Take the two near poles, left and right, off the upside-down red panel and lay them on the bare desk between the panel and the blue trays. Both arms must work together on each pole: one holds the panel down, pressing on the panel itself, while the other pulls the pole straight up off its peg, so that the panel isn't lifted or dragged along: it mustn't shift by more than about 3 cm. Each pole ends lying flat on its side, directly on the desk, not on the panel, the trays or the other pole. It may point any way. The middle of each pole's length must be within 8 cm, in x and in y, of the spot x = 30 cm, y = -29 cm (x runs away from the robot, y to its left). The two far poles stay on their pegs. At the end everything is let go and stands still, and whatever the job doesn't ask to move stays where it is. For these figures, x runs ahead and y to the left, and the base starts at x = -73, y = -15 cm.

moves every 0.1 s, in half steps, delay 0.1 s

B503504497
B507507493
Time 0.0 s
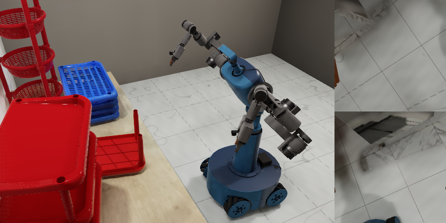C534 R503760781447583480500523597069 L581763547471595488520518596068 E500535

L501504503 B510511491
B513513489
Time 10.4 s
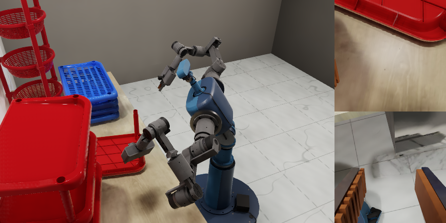C534 R481773707447583483478505597028 L451763528469584543584504554068 E500535

R478524390502474508494 L507502527523518504500
R480522388500474510495 L507502527522516506500
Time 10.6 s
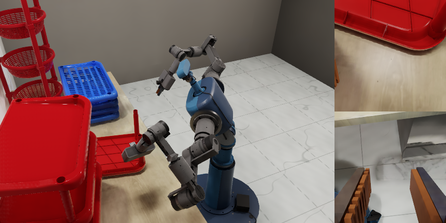C534 R479775695447582479468504595023 L452763532471580552588501548068 E500535

R482522387498478511495 L508500529522516506500
R482520387496482511500 L508500529521518504500
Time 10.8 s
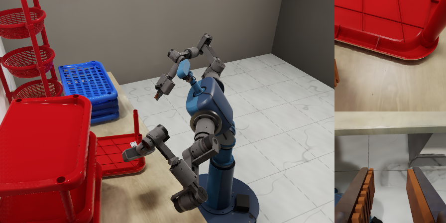C534 R476778680445579473459503591017 L453763535473573562591499541068 E500535

R484520387496484513500 L508500529521518504500
R486518387494484513500 L508500529521518504500
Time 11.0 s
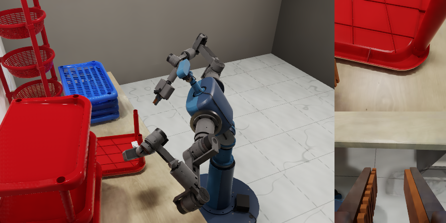C534 R474780669443576469454502589016 L454763539477568570594498533068 E500535

R488518386493486516494 L510500529521518504500
R490518386491488516494 L510500531523518504500
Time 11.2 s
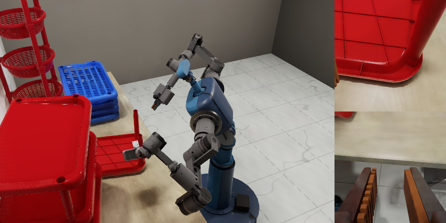C534 R472781657440572464450502586012 L455763542481562576596498526068 E500535

R490518386491486516500 L508500531523518504495
R490518386491488514500 L508500531521518504495
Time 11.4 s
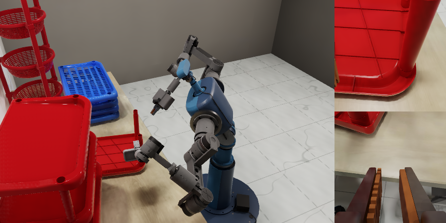C534 R471783648438568460447502585011 L456763544484557581598498521067 E500535

R489518384493488514500 L508500529519516504500
R489518384493488516500 L507500527519516504500
